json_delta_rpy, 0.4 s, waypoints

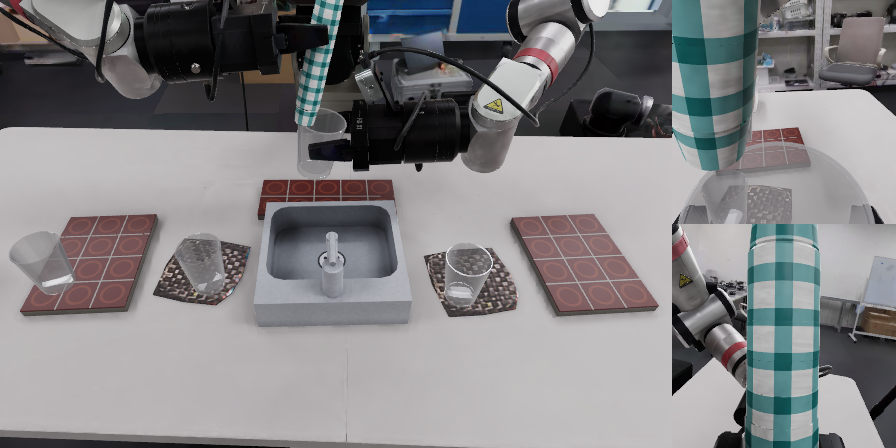R 267 1 392, -10 99 6, 99 9 13, 32. L 259 -2 240, -4 -100 -8, -100 4 -2, 66. Camera 811 32 600, -72 -1 -69, -2 100 0

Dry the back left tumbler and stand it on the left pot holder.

{"right": {"position": {"x": 12.4, "y": -18.8, "z": -10.3}, "rotation": {"roll": -4.8, "pitch": -13.8, "yaw": -7.3}, "grip": 0.00}, "left": {"position": {"x": -2.5, "y": 20.9, "z": 0.2}, "rotation": {"roll": 0.3, "pitch": 0.1, "yaw": 5.0}, "grip": 0.28}}
